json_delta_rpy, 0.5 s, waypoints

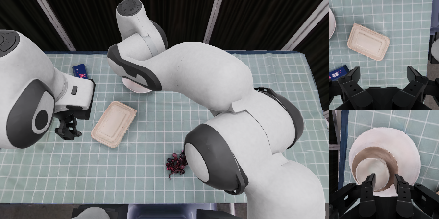R 638 139 119, 9 2 -100, -96 -26 -9, 35. L 326 257 297, -1 -1 -100, -100 -3 1, 85. Camera 156 1 867, 36 2 -93, 8 -100 0

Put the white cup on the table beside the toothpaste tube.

{"right": {"position": {"x": -1.2, "y": 0.5, "z": -28.5}, "rotation": {"roll": 0.5, "pitch": -0.6, "yaw": -0.1}, "grip": 0.01}}
